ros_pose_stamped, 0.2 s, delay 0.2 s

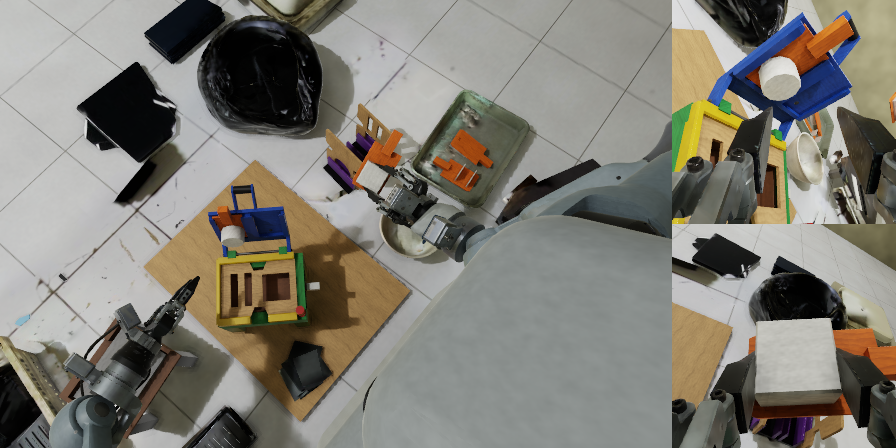R 315 -273 382, 91 -10 -40, 12 -86 49, 48. L 448 113 319, 25 -93 -26, -42 -35 84, 42. Camera 123 51 1200, 21 -23 -95, -75 -67 0
right_pose: {position: {x: 0.3147, y: -0.2726, z: 0.3821}, orientation: {x: 0.817, y: 0.187, z: 0.515, w: 0.181}}
right_gripper: {position: 0.0479}
left_pose: {position: {x: 0.4476, y: 0.1127, z: 0.3185}, orientation: {x: 0.788, y: -0.104, z: 0.232, w: 0.561}}
left_gripper: {position: 0.0418}

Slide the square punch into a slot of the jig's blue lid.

right_pose: {position: {x: 0.3404, y: -0.2144, z: 0.3970}, orientation: {x: 0.758, y: 0.323, z: 0.531, w: 0.199}}
right_gripper: {position: 0.0041}
left_pose: {position: {x: 0.4473, y: 0.1125, z: 0.3184}, orientation: {x: 0.788, y: -0.104, z: 0.232, w: 0.560}}
left_gripper: {position: 0.0416}
